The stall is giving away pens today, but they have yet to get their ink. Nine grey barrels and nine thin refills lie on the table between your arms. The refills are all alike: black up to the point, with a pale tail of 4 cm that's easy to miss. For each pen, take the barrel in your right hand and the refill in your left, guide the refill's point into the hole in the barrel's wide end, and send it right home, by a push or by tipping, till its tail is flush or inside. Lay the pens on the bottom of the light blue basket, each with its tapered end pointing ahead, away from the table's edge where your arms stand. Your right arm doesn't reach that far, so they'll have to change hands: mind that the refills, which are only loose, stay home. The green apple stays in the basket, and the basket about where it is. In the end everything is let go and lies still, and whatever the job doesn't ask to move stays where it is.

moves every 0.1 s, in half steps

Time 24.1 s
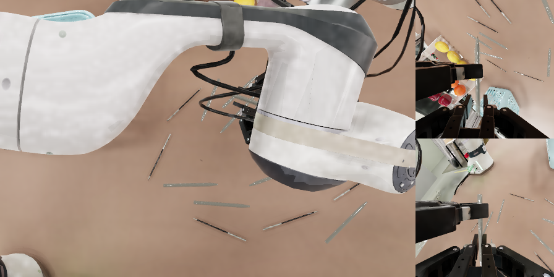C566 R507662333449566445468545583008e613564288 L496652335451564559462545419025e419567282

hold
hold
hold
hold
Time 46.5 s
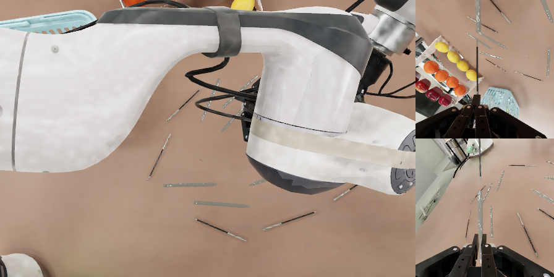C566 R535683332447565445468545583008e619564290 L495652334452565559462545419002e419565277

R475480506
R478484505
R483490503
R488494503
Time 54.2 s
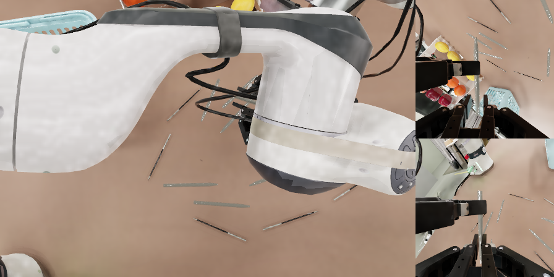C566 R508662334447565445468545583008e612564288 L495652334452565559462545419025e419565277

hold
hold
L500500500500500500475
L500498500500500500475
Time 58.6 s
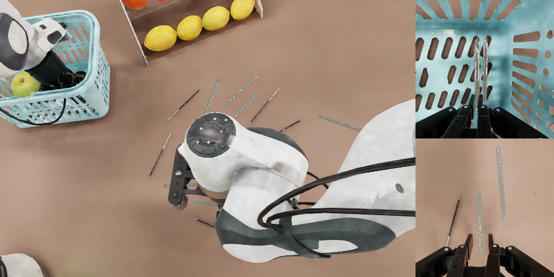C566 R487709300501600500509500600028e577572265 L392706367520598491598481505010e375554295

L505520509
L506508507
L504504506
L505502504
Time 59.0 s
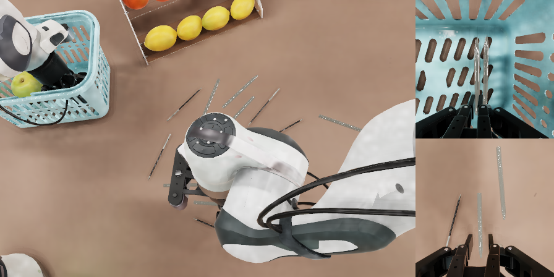C566 R487709300501600500509500600028e577572265 L392708367520598491598480505010e375555297

L505504502
L504504502
L502504501
hold
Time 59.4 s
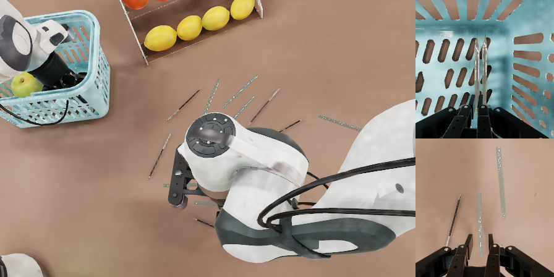C566 R487709300501600500509500600028e577572265 L393708367521597492598479504010e375555297

hold
hold
hold
hold
L500498500500500500514
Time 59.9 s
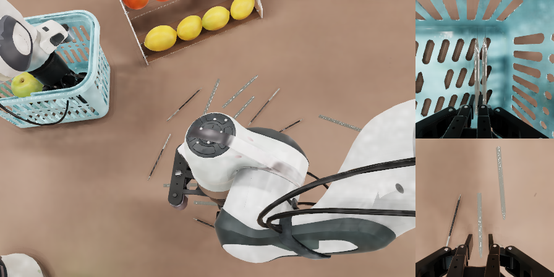C566 R487709300501600500509500600028e577572265 L393708368521597492598479504010e375555297

L500498500500500500506
L500498500500500500506
hold
L500470500
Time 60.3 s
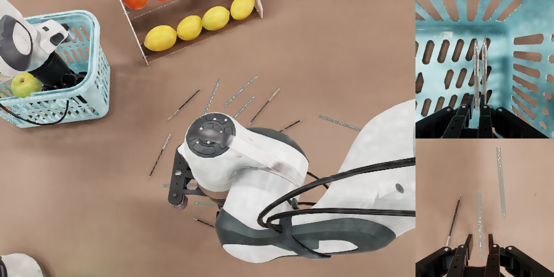C566 R487709300501600500509500600028e577572265 L393708368521597492598479504015e375555297

L501442498
L499388497
L498342490
L496304485
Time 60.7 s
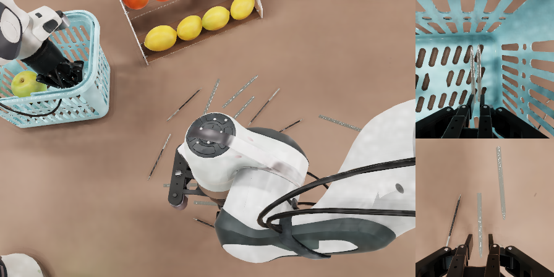C566 R487709300501600500509500600028e577572265 L393700370522597493598478503015e374552292

L494286480
L510288478
L525300478498500505500
L577358489499506508512
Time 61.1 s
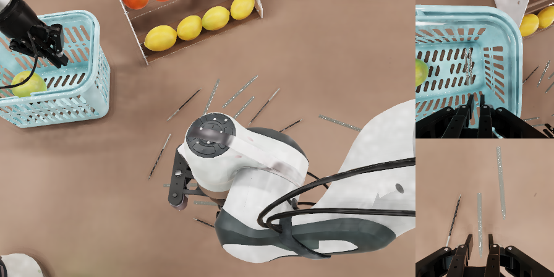C566 R487709300501600500509500600028e577572265 L397666371523597494597477501016e369544272

L623412499501512512512
L661464507501516513510
L678496515500518515500
L678514524502532514500
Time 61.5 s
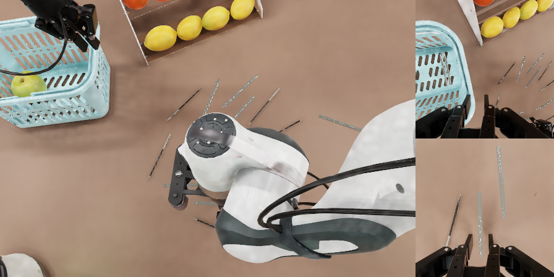C566 R487709300501600500509500600028e577572265 L417657371521598495597479492028e371544269

L676522534507542514500
L655534531512568512500
L639544528516590509500
L612550520517608506500
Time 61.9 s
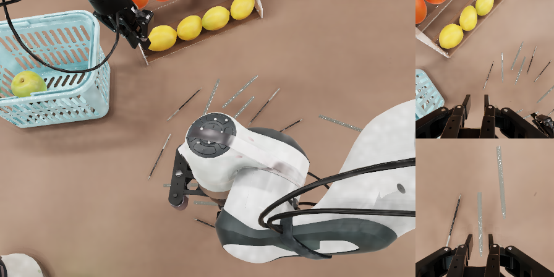C566 R487708300501600500509500600028e577572265 L446661373515599495588484455028e381548281

L592552515517616506500
L580552512518620504500
L577550509518622504500
L578550507518622504500
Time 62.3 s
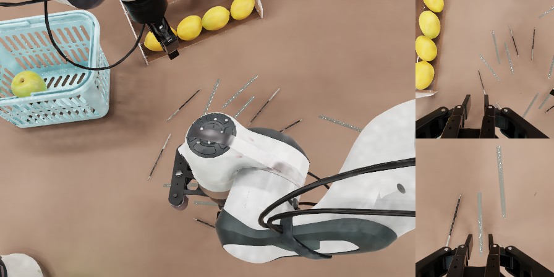C566 R487708300501600500509500600028e577572265 L460668373512599495546489412028e386552289

L581550506518624504500
L582550504517624506500
L583550505515624505500
L583552505515624505500
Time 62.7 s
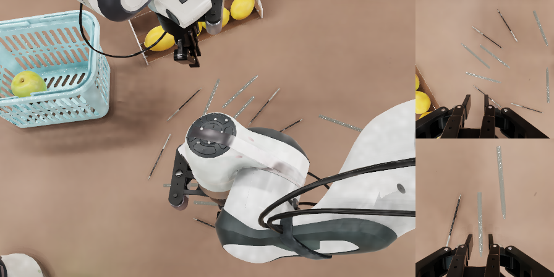C566 R487708300501600500509500600028e577572265 L472674371509599496485497401028e392557295

L583552507514624504500
L583554507514624504500
L584554508513624506500
L585554506513624506500
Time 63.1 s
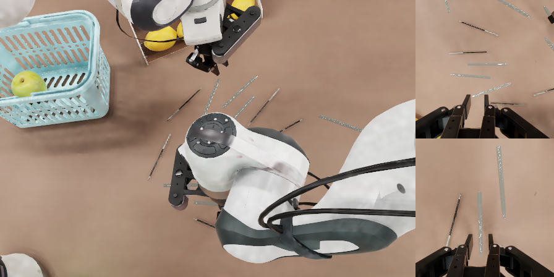C566 R487708300501600500509500600028e577572265 L485681370508600497429503430028e397564302

L585554506510624507500
L583554505510624507500
L582554504509624509500
L579554505508624510500
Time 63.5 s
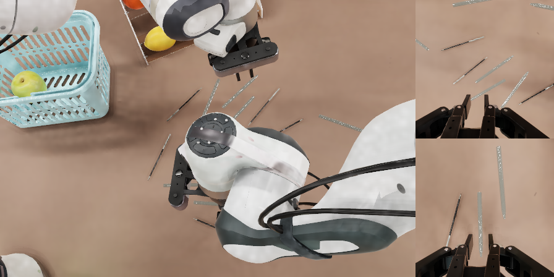C566 R487708300501600500509500600028e577572265 L497687369507600498403506478028e402572308

L580554503508624512500
L579562505508622512500
L581570506508620512500
L559590509507590510500
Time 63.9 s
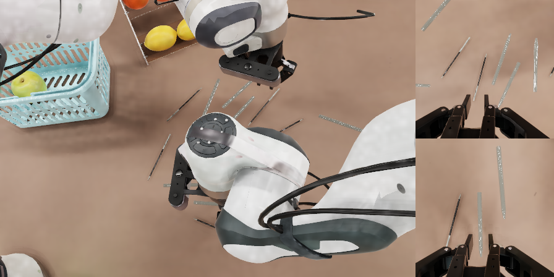C566 R487708300501600500509500600028e577572265 L511696367504600498411504545028e410586313

L538608513505560509500
L515586516505532509500
L503556517505518509500
L500522520506510507500
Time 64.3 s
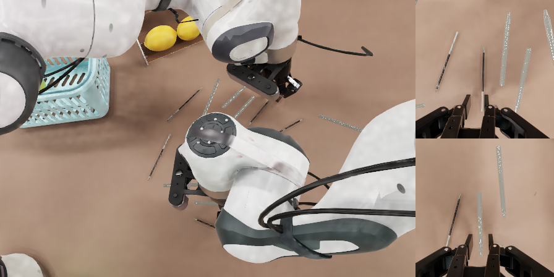C566 R487708300501600500509500600028e577572265 L514708366503600497421504561028e414596315

L499502517507506508500
L496496514507504508500
L494498508507502508500
L494502504506502507500
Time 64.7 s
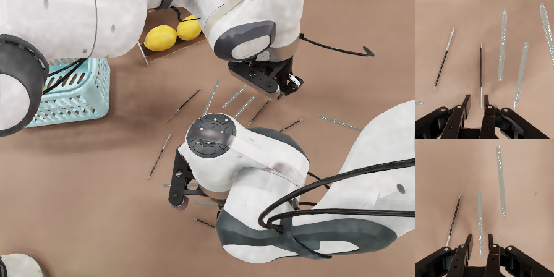C566 R487708300501600500509500600028e577572265 L515707368502600499422502563028e415597315

L493504501504500506500
L492506503
L494506504
L496504505
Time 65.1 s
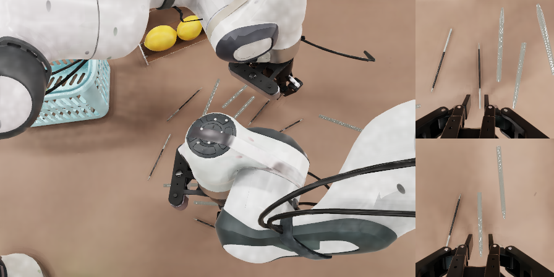C566 R487708300501600500509500600028e577572265 L515708368500600500423500564028e416597315

hold
hold
hold
hold
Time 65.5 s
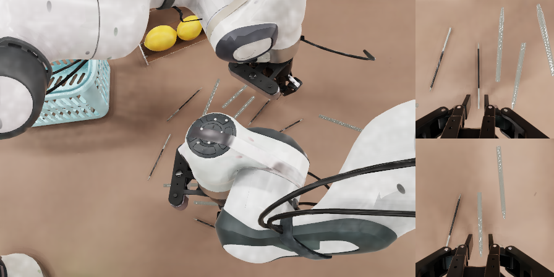C566 R487708300501600500509500600028e577572265 L514708369500600500422500562028e416598315

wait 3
R501508498 L501506503
R502514496 L503512508
R504516495 L503516508
R502520496 L504520506
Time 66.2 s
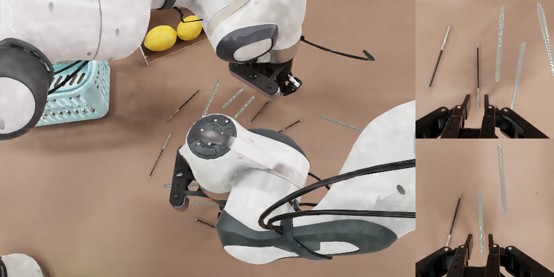C566 R488709300501600500509500600028e577572264 L514709369499600500422499562028e416598315

R500524500 L505522504
R497524501 L505518502e496524514
R495524502 L505516502e493522515
R492522503 L506512501
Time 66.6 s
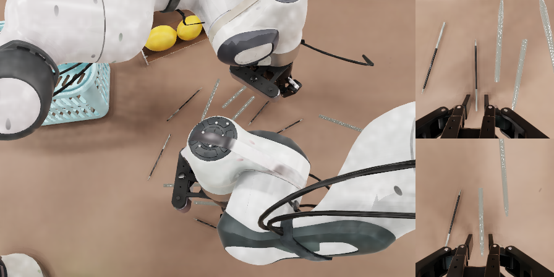C566 R489711299502600500509500600028e576573265 L514712370498600502422498563028e416600316

R490520502 L505508498
R489518504 L503506497
R488516503 L503504497
R487514505 L502504496
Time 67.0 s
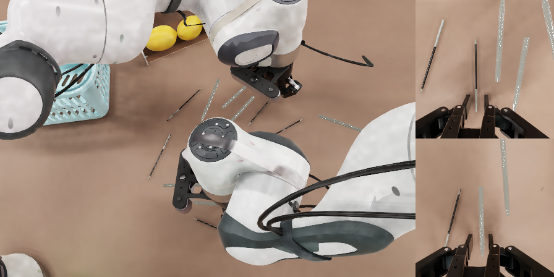C566 R489711299503600499509500600028e576573265 L515713370499600502422498563028e416602316

R487514505 L502504495
R487514505 L502504495
R487514505 L502504495
R489512504 L502504495
R492508503 L500504496
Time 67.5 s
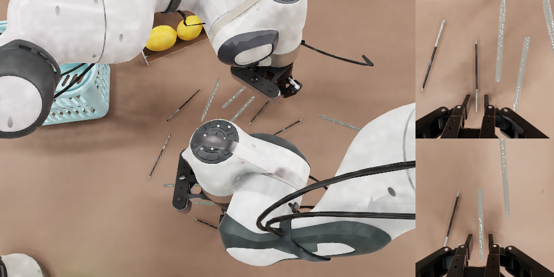C566 R488713299501600500509500600028e575574265 L515713370499600501422499562028e416602316

R495504502 L500504496
R495500502 L500504496
R497498501 L500502496
L500502496
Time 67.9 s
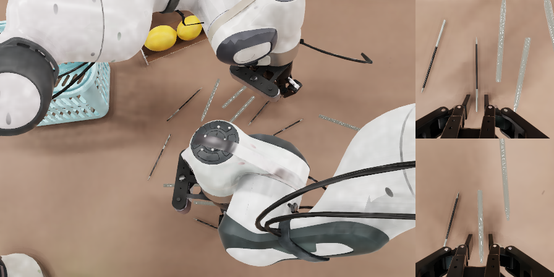C566 R488713300500600500509500600028e575574265 L515713370500600500422500562028e415602317

L500502496
hold
hold
R502500501500500500472 L499502497500500500474
R500500500500500500472 L499502497500500500474
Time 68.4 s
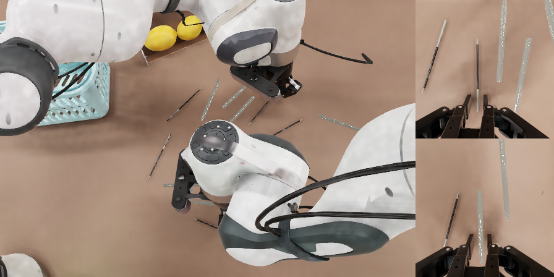C566 R487713300500600500509500600020e575574265 L515713369500600500422500562020e415602317

R500500500500500500475 L498502499500500500476
R500500500500500500484 L494502504500500500487
R500500500500500500492 L493502506
R500498500500500500492 L493500506
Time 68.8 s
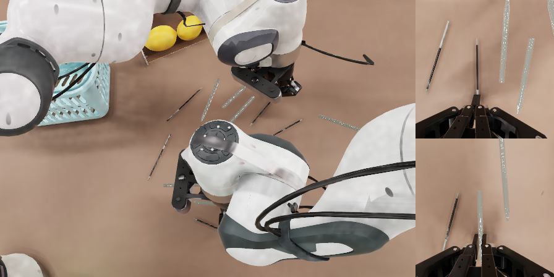C566 R487713300500600500509500600008e575574265 L516713369500600500422501563002e415602317

R506470501500500500492 L491470505502498501500
R510442502499498502492 L488442503501496503500e478468505
R557420515490496508492 L460394491503474503498e453412496
R608404529482492516492 L436348477506454505498
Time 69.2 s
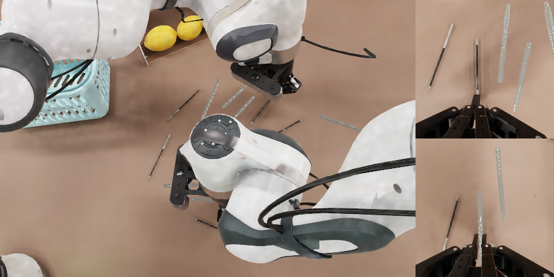C566 R487710301499600501508499600008e576573265 L515710369500600499420501560002e414602318

R664414539471488524492 L399324461511430505498
R701428545468486532492 L367316440514414508498
R717444544469484534492 L342324422517402510498
R718454537470484537492 L326334414519396511498
